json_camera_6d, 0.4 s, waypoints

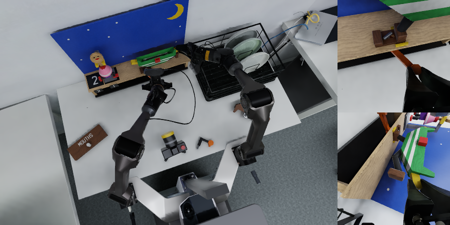R 49 -295 976, -89 -29 36, -33 -15 -93, 16. L -58 -152 1057, -5 -37 93, 100 -8 2, 20. Camera 1080, 0 -28 -96
{"right": {"position": [0.049, -0.295, 0.976], "rotation": [-0.325, 0.945, -0.042, -0.326, -0.154, -0.933], "gripper": 0.016}, "left": {"position": [-0.058, -0.152, 1.057], "rotation": [-0.064, -0.924, -0.377, 0.997, -0.078, 0.021], "gripper": 0.020}}

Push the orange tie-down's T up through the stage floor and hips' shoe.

{"right": {"position": [0.049, -0.295, 0.976], "rotation": [-0.320, 0.947, -0.038, -0.332, -0.149, -0.931], "gripper": 0.000}, "left": {"position": [-0.048, -0.163, 1.063], "rotation": [-0.201, -0.902, -0.381, 0.966, -0.247, 0.075], "gripper": 0.000}}
